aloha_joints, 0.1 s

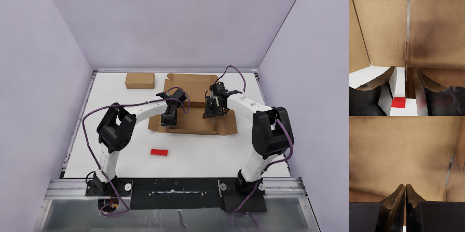R joints 15 104 69 -31 -8 22, 362 -166 66, 35 23 -91, -7 -96 -27, 0. L joints -43 121 90 -49 -9 -39, 312 36 40, 24 1 -97, -3 -100 -2, 30. Camera -108 13 853, 51 -1 -86, 0 -100 1
[-0.745, 2.105, 1.568, -0.856, -0.164, -0.679, 0.33, 0.261, 1.813, 1.200, -0.540, -0.138, 0.384, 0.00]

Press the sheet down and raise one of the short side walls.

[-0.747, 2.100, 1.564, -0.845, -0.163, -0.681, 0.11, 0.261, 1.813, 1.200, -0.540, -0.138, 0.384, 0.00]
